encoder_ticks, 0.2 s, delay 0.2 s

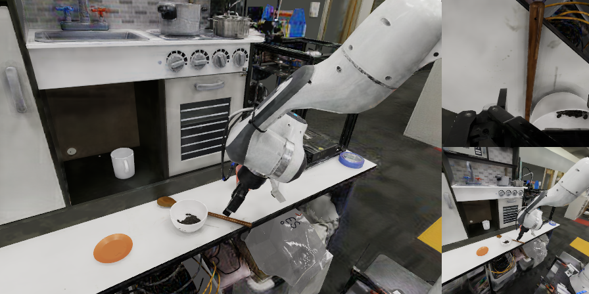R joints 13 12 -1 -141 60 169 -79, 534 77 74, 33 23 -92, -53 85 2, 87. Camera 86 524 620, 66 -58 -48, -64 -77 5
2193,2180,2034,443,2725,3965,1151,87

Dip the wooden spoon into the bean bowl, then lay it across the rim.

2185,2187,2043,456,2744,3978,1128,87
